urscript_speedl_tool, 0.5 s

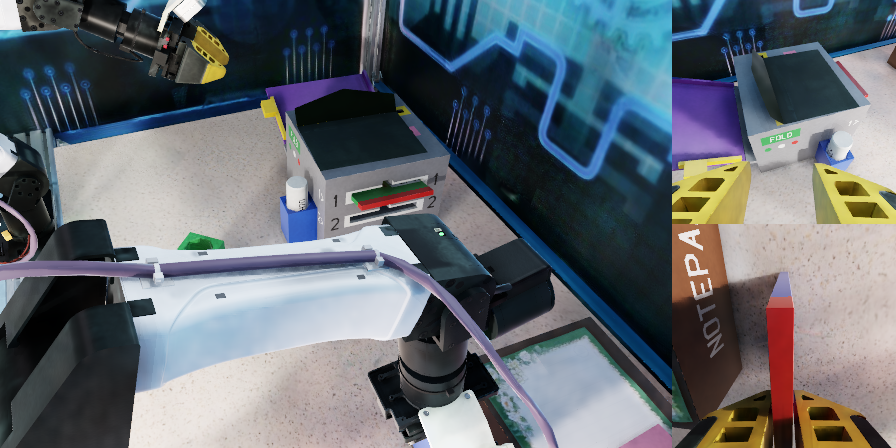R 114 534 288, 14 99 5, -92 15 -36, 8. L -161 397 783, 91 42 4, 4 0 -100, 33. Camera 658, 2 67 74, 100 -3 0

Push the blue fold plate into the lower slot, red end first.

speedl(in_tool([-0.010, -0.006, -0.103, 0.00, 0.00, 0.00]), a=5) # right
rq_move(255) # right
speedl(in_tool([0.000, 0.000, 0.000, 0.00, 0.00, 0.00]), a=5) # left
rq_move(161) # left
